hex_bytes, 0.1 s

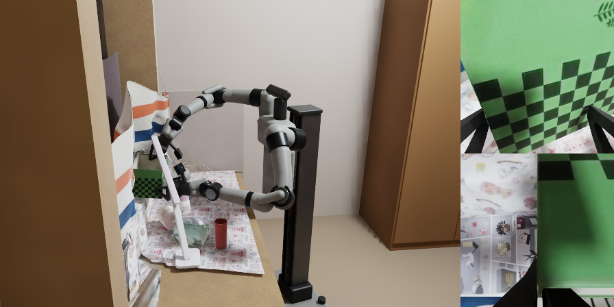R -359 650 1722, -60 80 0, 1 1 -100, 3. L -289 731 1588, -93 7 36, 36 4 93, 90. Base. Camera 930, 0 34 94, 100 0 0

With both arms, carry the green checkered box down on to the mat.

8587F27AA8057FF806FFF80783478F7B87F680B005800800800
